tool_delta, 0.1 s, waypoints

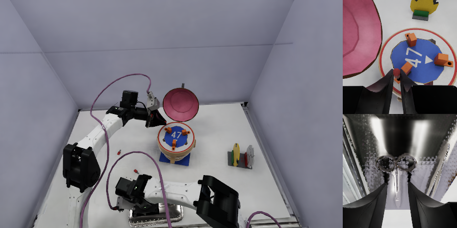R -89 819 179, -8 100 -1, -11 0 99, 34. L -50 664 517, 96 27 4, 4 0 -100, 11. Camera 878, -2 76 65, 100 2 0

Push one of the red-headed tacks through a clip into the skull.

R496499485500501500501 L485500506499500499489
